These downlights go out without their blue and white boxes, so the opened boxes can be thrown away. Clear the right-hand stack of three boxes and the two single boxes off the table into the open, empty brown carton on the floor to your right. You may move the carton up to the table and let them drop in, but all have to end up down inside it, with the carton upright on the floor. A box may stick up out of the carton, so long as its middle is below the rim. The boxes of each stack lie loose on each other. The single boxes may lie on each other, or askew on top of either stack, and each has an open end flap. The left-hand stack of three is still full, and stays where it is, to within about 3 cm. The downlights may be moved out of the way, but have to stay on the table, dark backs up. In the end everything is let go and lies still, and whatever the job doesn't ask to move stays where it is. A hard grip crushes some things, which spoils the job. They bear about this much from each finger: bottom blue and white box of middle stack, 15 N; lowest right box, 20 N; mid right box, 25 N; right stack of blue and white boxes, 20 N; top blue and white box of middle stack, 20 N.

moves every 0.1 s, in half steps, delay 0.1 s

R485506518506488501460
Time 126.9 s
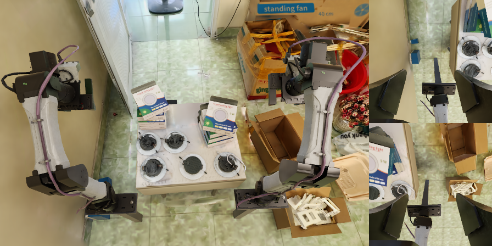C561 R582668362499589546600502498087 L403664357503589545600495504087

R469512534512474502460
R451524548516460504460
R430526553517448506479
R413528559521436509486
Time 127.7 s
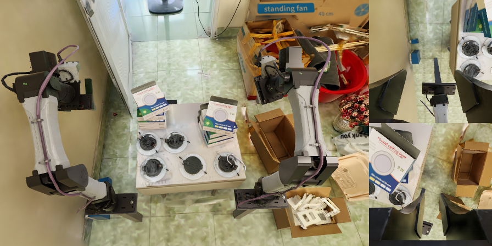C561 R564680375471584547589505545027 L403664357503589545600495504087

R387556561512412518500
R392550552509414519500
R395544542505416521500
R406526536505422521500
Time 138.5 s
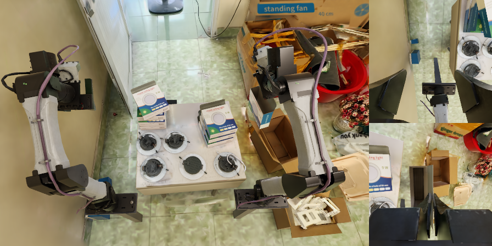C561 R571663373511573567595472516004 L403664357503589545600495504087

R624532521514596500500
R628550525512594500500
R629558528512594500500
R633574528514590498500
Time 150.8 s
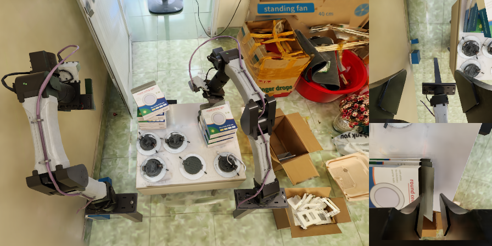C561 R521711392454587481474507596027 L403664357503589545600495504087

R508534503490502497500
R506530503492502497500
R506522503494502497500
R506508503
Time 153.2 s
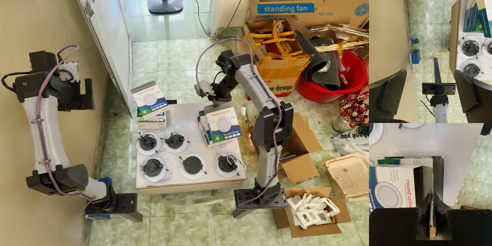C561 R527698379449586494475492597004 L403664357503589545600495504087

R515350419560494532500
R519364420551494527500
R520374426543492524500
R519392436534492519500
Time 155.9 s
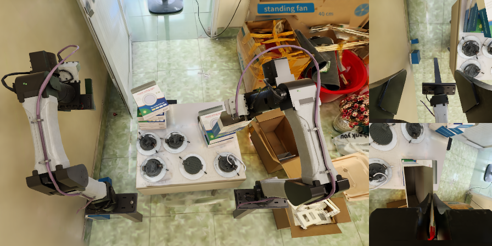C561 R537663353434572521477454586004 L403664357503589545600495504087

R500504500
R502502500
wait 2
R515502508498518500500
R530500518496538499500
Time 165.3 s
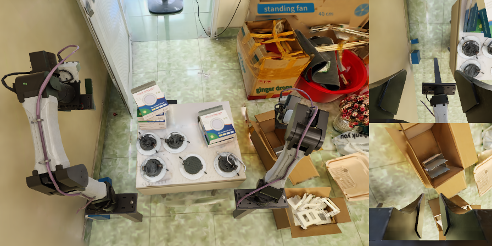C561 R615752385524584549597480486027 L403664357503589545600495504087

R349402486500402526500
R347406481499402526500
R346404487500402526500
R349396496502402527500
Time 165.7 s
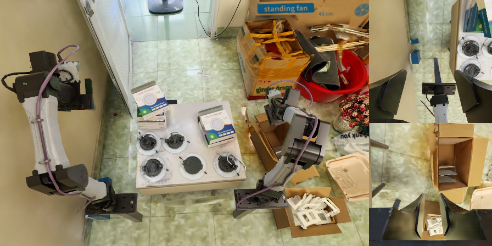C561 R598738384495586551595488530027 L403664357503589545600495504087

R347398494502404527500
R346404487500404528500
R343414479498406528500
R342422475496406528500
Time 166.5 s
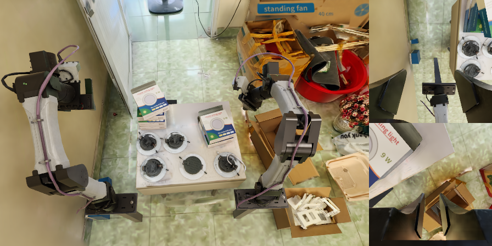C561 R559715391449583523536496593027 L403664357503589545600495504087

R348476459477418521500
R356482460477424521500
R376488459477436519500
R390492461478446517500
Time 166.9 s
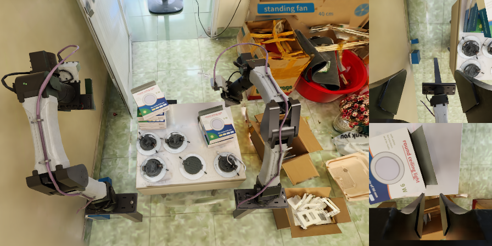C561 R537713393444583496495501600027 L403664357503589545600495504087

R409492470480460515500
R420492477484470514500
R445492472484482514500
R464490465482490514500
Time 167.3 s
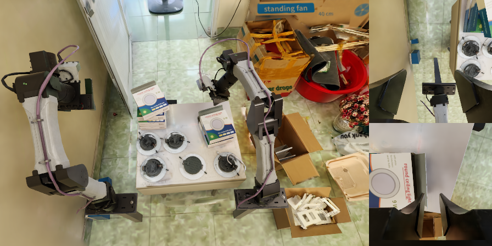C561 R525714395446582484474502597027 L403664357503589545600495504087

R477490463482496514500
R478488467484498514500
R478490469484498514500
R478490469484498514500
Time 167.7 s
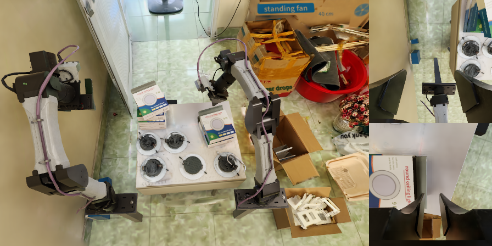C561 R524714394446582481471503596027 L403664357503589545600495504087

R479492473486498512500
R482494481490500511500
R485496488493500507500
R489498492
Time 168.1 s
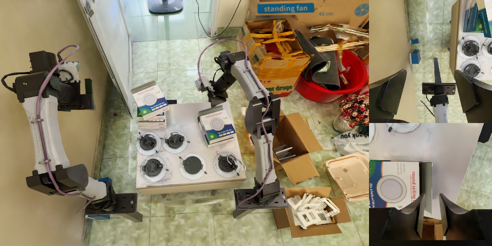C561 R522713391442578477471507595027 L403664357503589545600495504087

R495502495
hold
hold
hold
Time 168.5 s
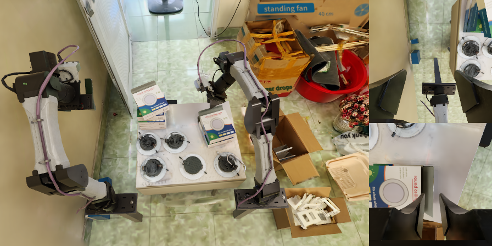C561 R521713390441577475470508595027 L403664357503589545600495504087

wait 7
R501510504
R503518504498500498500
R503532504494500497500
R503544504490500497500
R503548504491500495500
R503544504490500497500
R503532504494502497500
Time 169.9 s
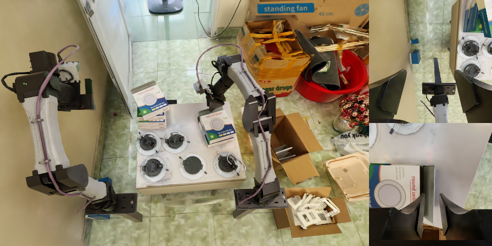C561 R521720390443576470471515594027 L403664357503589545600495504087

R503524506496500497500
R503512506
R503508506
R503502504
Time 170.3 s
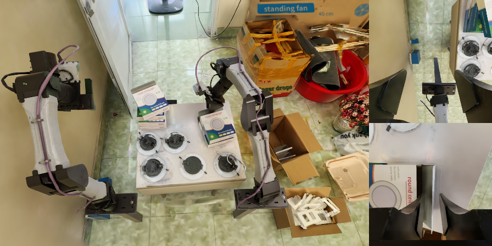C561 R521724390443576467471518594027 L403664357503589545600495504087

R504498503
R504498503
R504498503
R503498504
R504498503
R504498503
hold
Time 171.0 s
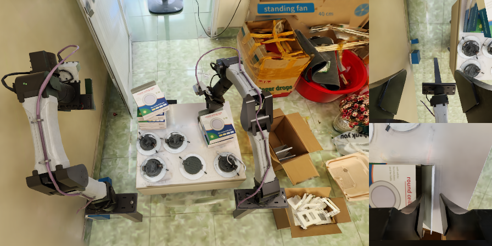C561 R521724390443576468471518594027 L403664357503589545600495504087

hold
R502500500500500498479
R502500500500500498479
R502500500500500498489
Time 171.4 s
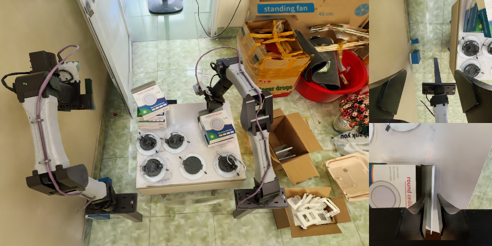C561 R521724390443576468471518594012 L403664357503589545600495504087

hold
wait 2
R502488500506500501507
R502474498510500501500
R503448494518500504500
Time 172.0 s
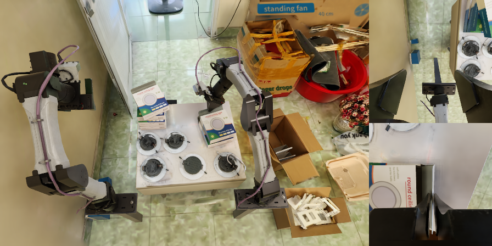C561 R521724390444576468471518594006 L403664357503589545600495504087

R503424492525500507500
R504388488535500511505
R502364488544500516500
R506348473552500519500
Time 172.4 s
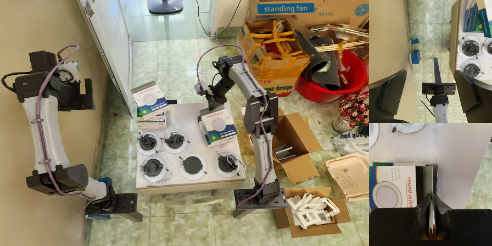C561 R522716388443578474470511595005 L403664357503589545600495504087

R510344459554500521500
R511352451550500519500
R513360451546498518500
R510382457536498517500
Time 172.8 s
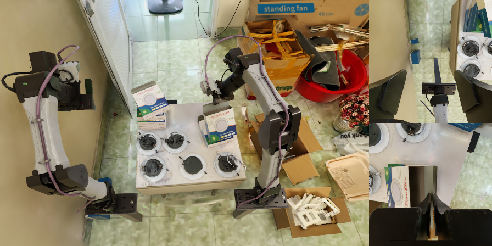C561 R524693380438578491470487595004 L403664357503589545600495504087

R509400461526498514500
R507420465517498510500
R505428466513498510500
R501440474511498510500
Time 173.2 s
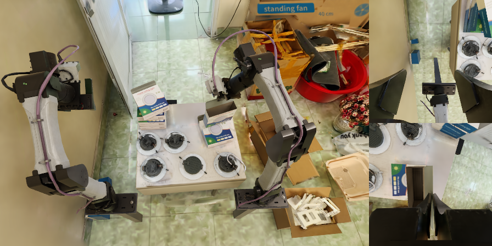C561 R526680375435576500471475592004 L403664357503589545600495504087

R501450480511498510500
R498460484511498510500
R498466488511498510500
R497466490511498510500
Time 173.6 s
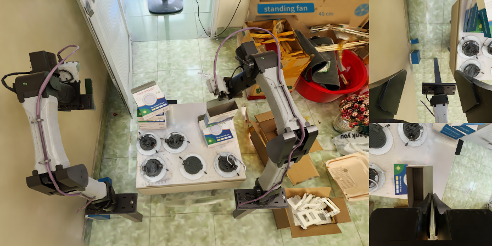C561 R527678373435576500471475592004 L403664357503589545600495504087

R497466490511498510500
R495470491509498509500
R493480493505498509500
R492494499501498506500
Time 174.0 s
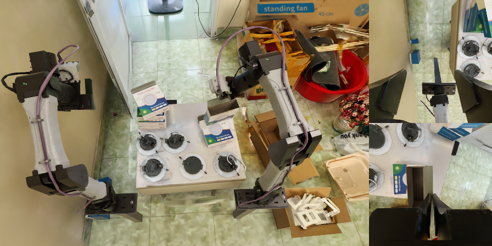C561 R527673372433574504472470591004 L403664357503589545600495504087

R494502503
R497504504
R497504506
R499506506
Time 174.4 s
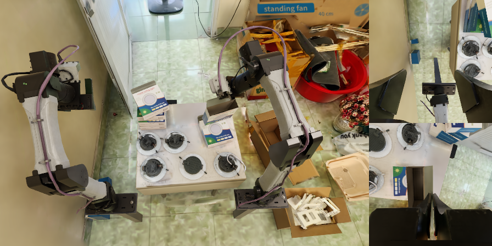C561 R527673371432573503472469591004 L403664357503589545600495504087

R499506504
R499506504
R500506502
R500506502
R500506502
R500506502
R512504514498518500500
R525504524498536500500
R542500530498554500500
R555484530504564499500
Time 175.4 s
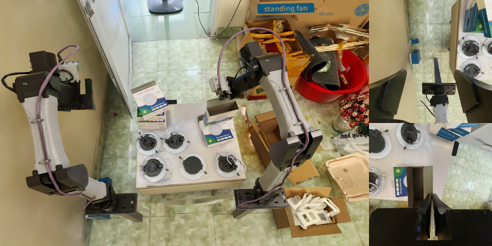C561 R528676373432573505479474594004 L403664357503589545600495504087

R568472531506576497500
R578474533506584497500
R588482536504592499500
R594488539504596499500
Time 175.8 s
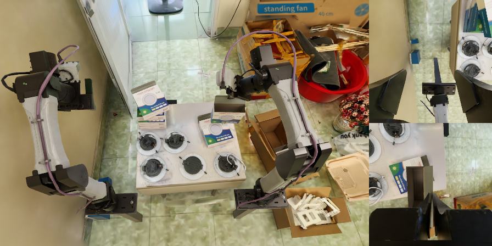C561 R537676375437574525510476597004 L403664357503589545600495504087

R596488539504600499500
R597486541506600499500
R602486540508602499500
R606488539510602499500
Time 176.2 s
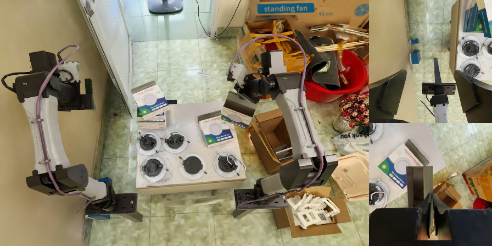C561 R552679378456576548554480582004 L403664357503589545600495504087

R608490539512602500500
R608488537514602500500
R610488537516602500500
R612488537516604500500
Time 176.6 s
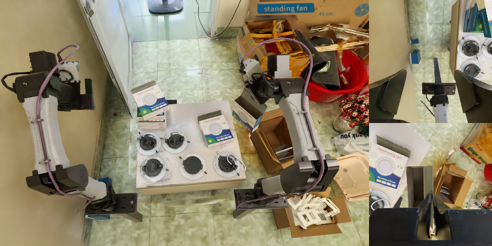C561 R563682380477578558581482556004 L403664357503589545600495504087

R614492536518604500500
R616498538518604498500
R620512538516602498500
R622522541516602498500
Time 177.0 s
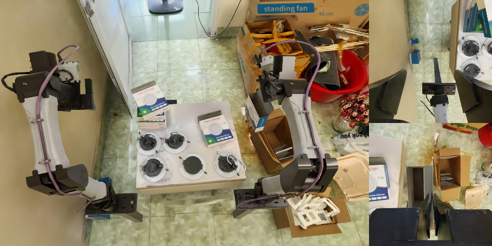C561 R577684382504577563597483515004 L403664357503589545600495504087

R626534541518602498500
R628540541518602498500
R633548546523602497500
R639556549525600495500
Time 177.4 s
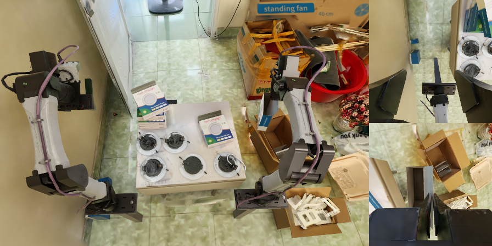C561 R593693386528578555595486471004 L403664357503589545600495504087

R643576548525594493500
R645588548525588493500
R641602543523580491500
R636608541522572489500
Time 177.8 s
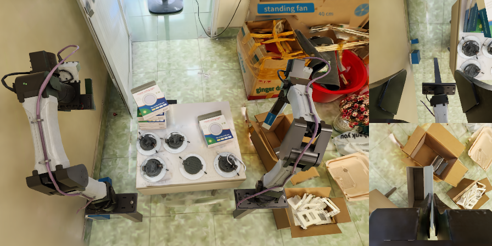C561 R612710391547578541575489435004 L403664357503589545600495504087

R631614534520568487500
R629616532520566487500
R627618531518564484500
R628614535518562484500
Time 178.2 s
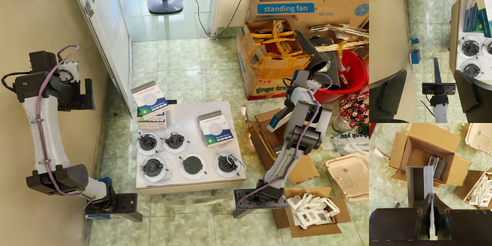C561 R628735393555580526553491416004 L403664357503589545600495504087

R619610546519552480500
R606610553519544478500
R576622547511530481500
R553632543502520484500
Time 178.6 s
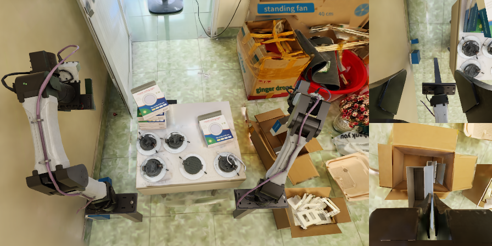C561 R641759396558580515535492407004 L403664357503589545600495504087

R541632540498514486500
R539628540496512485500
R538618533500510482500
R535612525505510480500
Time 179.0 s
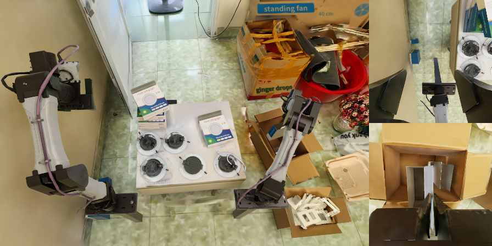C561 R645784402557581511533490406004 L403664357503589545600495504087

R518622500502508486500
R517622490500508486500
R524602489504508486500
R530590488504506484500
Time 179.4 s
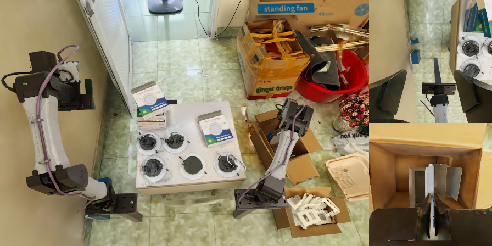C561 R646807400558581509532488406004 L403664357503589545600495504087

R532578486504506484500
R535574482504506486500
R533568480502506486500
R531562482502504488500
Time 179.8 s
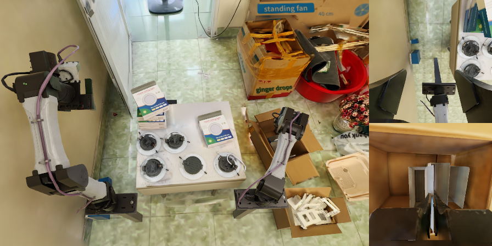C561 R647821396559581509531488406004 L403664357503589545600495504087

R526554487502504488500
R524548489502504488500
R524540489502504488500
R522536489502504488500
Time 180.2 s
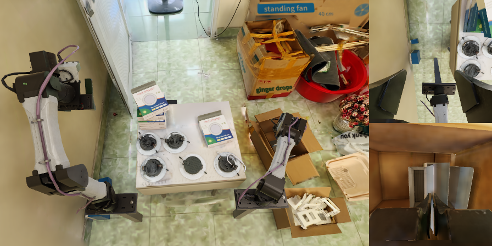C561 R648829393559580509530488405004 L403664357503589545600495504087

R519524491502504488524
R519512496502504488524
R518502500501504490515
R518500502501504490500
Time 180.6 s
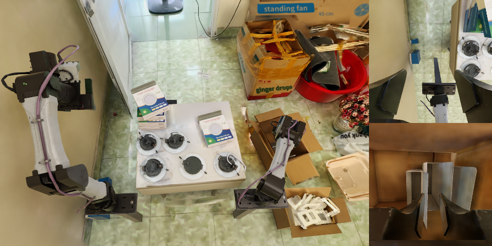C561 R648833392559580509530488405027 L403664357503589545600495504087

R518500500499504490500
R518500500499504490500
R515502496499504490500
R510504489497504492500
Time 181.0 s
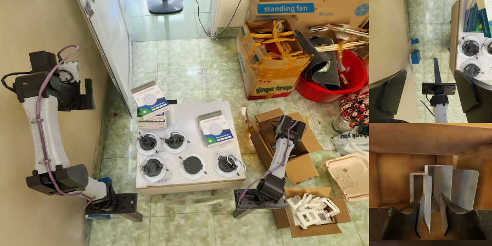C561 R649832394560579510530490405027 L403664357503589545600495504087

R508502487495504493500
R505500491497502496500
R504496497
R504496501
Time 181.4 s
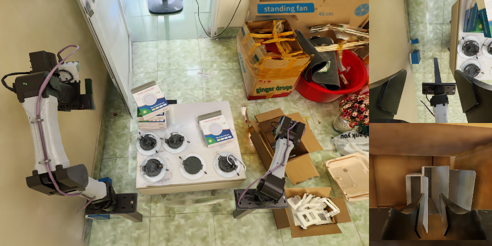C561 R650833392562578508529487405027 L403664357503589545600495504087

hold
hold
hold
R501476504
R501452506
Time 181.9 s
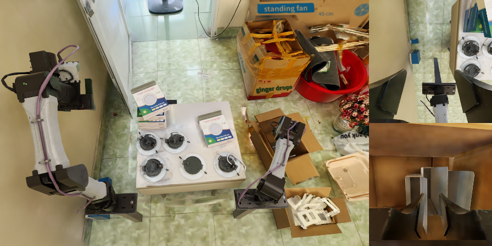C561 R650833392563578508528487405027 L403664357503589545600495504087

R501414510502496498500
R510368532508492497500
R508320562517476492500
R499294581523460491500
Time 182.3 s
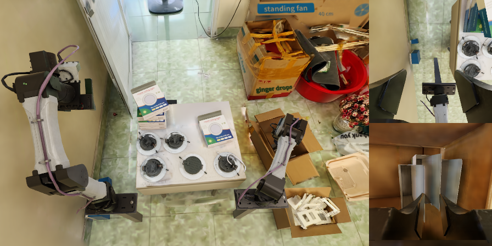C561 R647824385561579505531481407027 L403664357503589545600495504087

R466292574523442495500
R441304565522428501500
R410318554517416506500
R392326550517408508500
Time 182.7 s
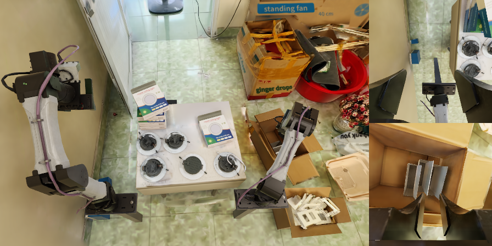C561 R643799387559578520550484415027 L403664357503589545600495504087

R381328544517404512500
R376332540516400514500
R372336533514400516500
R364346520510398517500
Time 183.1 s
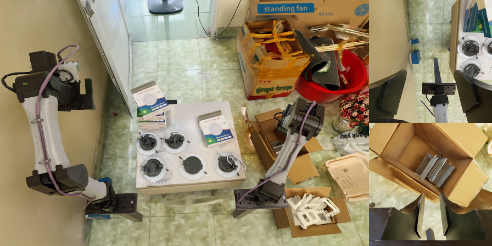C561 R627771389540579547584490446027 L403664357503589545600495504087

R354358503505398521500
R348368490501398524500
R343376481499398526500
R340382476497398526500
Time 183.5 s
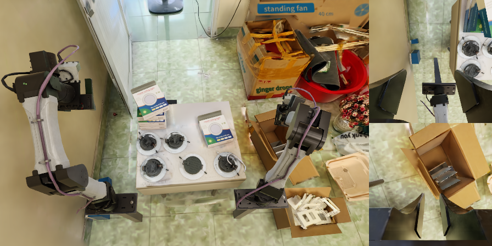C561 R615751391516578561598494481027 L403664357503589545600495504087

R338388474497398526500
R341384481500398526500
R341384481503400525500
R340388476502400527500
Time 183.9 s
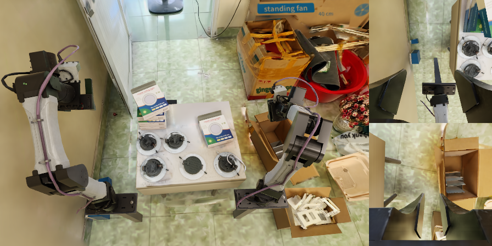C561 R595734391480579558595501531027 L403664357503589545600495504087

R336400472500402526500
R339406468499402526500
R338420462497404526500
R336436458492404527500
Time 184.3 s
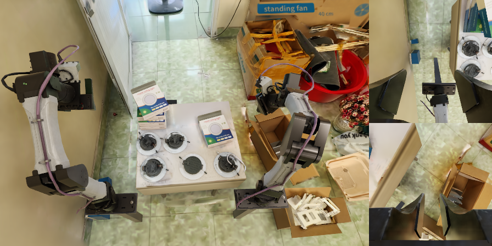C561 R579721393457577547576502565027 L403664357503589545600495504087

R335462451486406526500
R336476448482408526500
R336486446481410524500
R338488448481410524500
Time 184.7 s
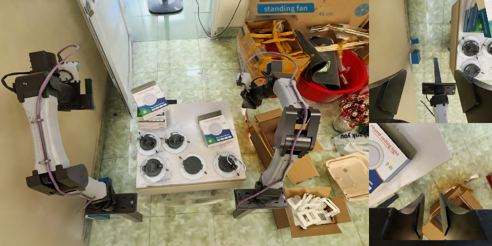C561 R556717394439577518533504594027 L403664357503589545600495504087

R345496449479418523500
R356504446477424521500
R374506447475438519500
R388506449476446517500
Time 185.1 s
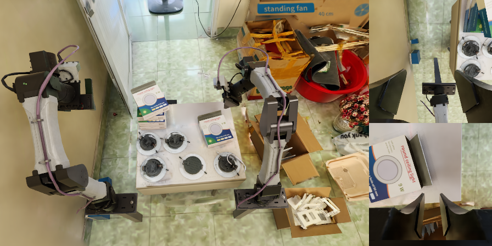C561 R537720395436577493497507600027 L403664357503589545600495504087

R407502453478460517500
R421500459480472515500
R445492456478484515500
R461482458478492515500
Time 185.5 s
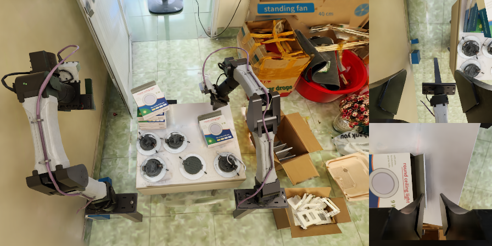C561 R525725395439576478476508597027 L403664357503589545600495504087

R472478456478496515500
R473476458478498513500
R473478458478500513500
R473480458480500513500
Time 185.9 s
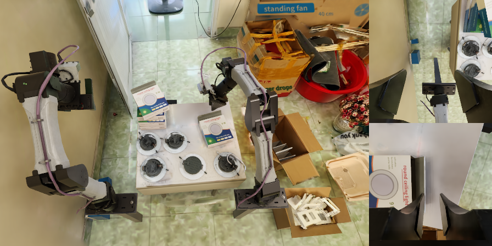C561 R524725395440576476473509596027 L403664357503589545600495504087

R475482460480500513500
R480486467482500512500
R487490474487500508500
R494494485493502505500
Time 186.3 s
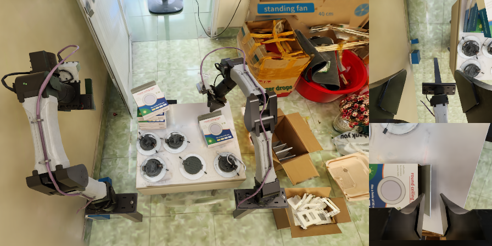C561 R521723391436572471473514595027 L403664357503589545600495504087

R497498494
hold
hold
hold
